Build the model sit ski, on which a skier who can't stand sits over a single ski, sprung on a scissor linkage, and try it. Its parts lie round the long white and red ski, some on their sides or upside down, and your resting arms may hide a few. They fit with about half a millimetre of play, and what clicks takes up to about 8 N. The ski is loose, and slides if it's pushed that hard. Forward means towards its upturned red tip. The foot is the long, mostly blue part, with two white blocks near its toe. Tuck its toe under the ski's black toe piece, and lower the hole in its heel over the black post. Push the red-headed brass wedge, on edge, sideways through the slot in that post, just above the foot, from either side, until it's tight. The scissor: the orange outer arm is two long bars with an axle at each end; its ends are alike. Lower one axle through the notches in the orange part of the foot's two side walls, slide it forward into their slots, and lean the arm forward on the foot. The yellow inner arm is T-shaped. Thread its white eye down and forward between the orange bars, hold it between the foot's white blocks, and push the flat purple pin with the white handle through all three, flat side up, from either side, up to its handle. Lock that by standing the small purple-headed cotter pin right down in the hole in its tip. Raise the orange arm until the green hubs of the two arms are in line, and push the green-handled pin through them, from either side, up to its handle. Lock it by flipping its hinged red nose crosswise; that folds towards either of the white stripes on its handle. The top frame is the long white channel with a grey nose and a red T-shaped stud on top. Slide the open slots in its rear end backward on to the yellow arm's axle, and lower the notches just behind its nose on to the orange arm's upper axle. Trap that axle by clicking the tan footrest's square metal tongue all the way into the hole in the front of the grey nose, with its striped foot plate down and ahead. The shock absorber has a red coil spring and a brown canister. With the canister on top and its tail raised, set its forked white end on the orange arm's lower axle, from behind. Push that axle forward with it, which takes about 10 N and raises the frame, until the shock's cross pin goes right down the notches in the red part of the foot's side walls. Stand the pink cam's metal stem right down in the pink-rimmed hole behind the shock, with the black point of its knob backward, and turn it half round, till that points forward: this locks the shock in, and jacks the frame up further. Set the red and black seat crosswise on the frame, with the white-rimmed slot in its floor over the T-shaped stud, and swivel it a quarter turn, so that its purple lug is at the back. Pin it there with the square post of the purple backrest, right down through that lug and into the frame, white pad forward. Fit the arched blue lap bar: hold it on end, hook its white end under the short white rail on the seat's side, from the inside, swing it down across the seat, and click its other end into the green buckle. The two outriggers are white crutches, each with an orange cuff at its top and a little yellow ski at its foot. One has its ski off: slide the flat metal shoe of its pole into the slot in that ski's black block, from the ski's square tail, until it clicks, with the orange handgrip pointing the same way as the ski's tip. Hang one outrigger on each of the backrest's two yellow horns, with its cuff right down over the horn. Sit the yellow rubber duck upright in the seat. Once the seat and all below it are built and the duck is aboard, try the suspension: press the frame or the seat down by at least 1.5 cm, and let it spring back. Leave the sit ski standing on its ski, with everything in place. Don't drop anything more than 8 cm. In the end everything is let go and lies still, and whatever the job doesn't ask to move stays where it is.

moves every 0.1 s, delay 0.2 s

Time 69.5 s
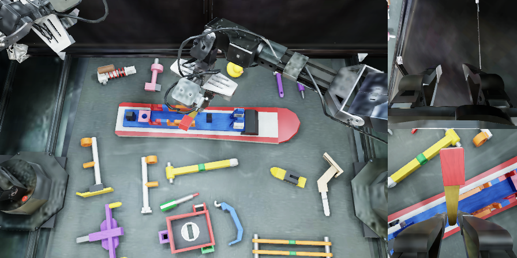C569 R495683331479591465588502453011 L429635376526555579453436560034

R499470466494498509490 L515494504508506498500
R501471465494498509490 L517496502507507498500
R504469462493498510490 L520494501508508497500
R506466456492498510490 L524493500510510497500
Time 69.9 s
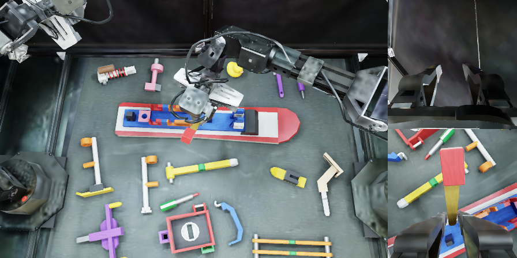C569 R496678320473586457589505454011 L434632379534545583455430556034

R504472465494499508490 L519496499507508498500
R505473465493499508490 L521495496508509497500
R508472461492499509490 L525494494509511496500
R508473463493500509490 L526495493508512497500
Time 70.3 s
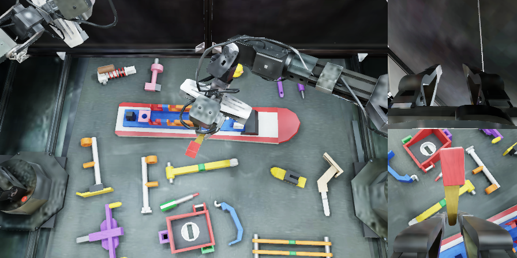C569 R498672309468580450589507455011 L441629379543534584458426552034

R507475465494500508490 L530495489509515497500
R508477468493500508490 L535495484510518496500
R505481477495500506490 L538496478509520495500
R502484487497500504490 L539498473508521495500
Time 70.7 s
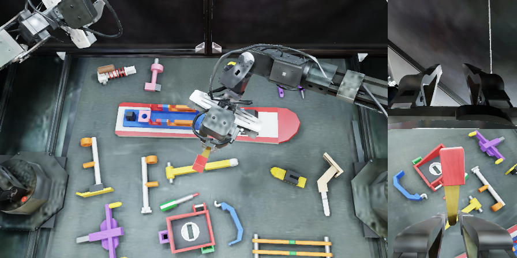C569 R501668299462574444588510454011 L450626376558522578463421549034

R499487492499500503490 L527501480505515497500
R499488492 L525503477504516499500
R499488493 L527505473504518499500
R499489493 L522506477503515499500
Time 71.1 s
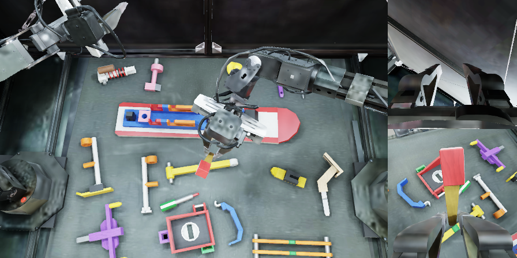C569 R502667298461572443588511453011 L461624369573512567468419549034

R499487492 L522508474502516499500
R499487492 L524508469502518499500
R499488492 L519508474501514499500
R499488493 L519509470500515499500
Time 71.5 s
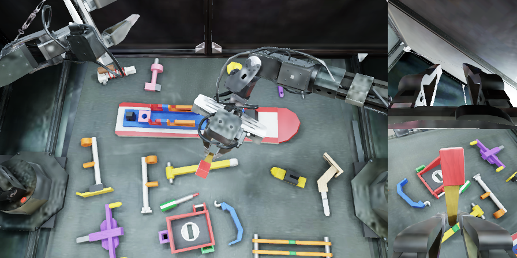C569 R502667298461572443588511453011 L468625361585508552477417550034

R499488493 L520511467500517499500
R500491493 L516510472499514499500
R500495497 L515511469498515499500
R500497499 L515513465498517499500
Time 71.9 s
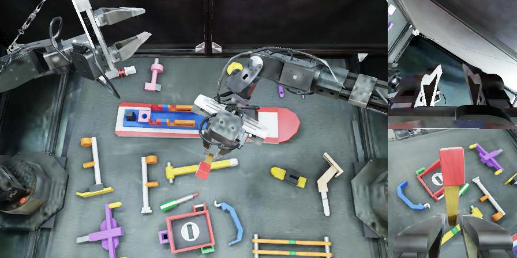C569 R502664296460571443588513454011 L474627352593506536485416552034

R500498500 L513512470498515500500
L512513467497516500500
L512515463497517500500
R500498500 L510513467497515500500
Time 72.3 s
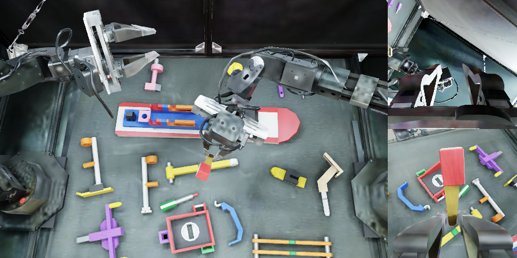C569 R502664296460571443588513454011 L478630342598505519494416554034

L509514465496516500500
L508516463495517501500
L506514468496514501500
L505514466496515501500
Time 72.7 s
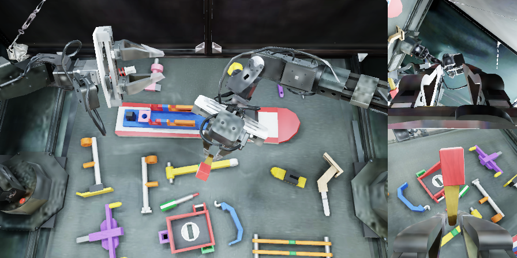C569 R502664296459571443588513454011 L482635331600506500505417556034

L505516463495517501500
L504513469495515500500
L503515467494516500500
L503517464493517501500
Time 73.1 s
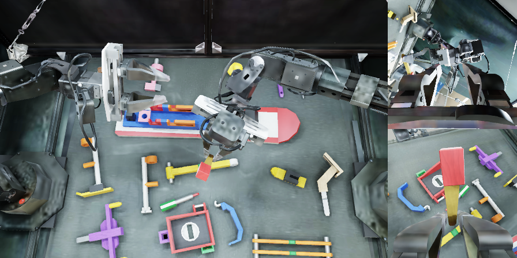C569 R502664296459571443588513454011 L483639320598506481516419556034

L502515470495514501500
L505516469495515500500
L507520467493517499500
L506517473494514499500
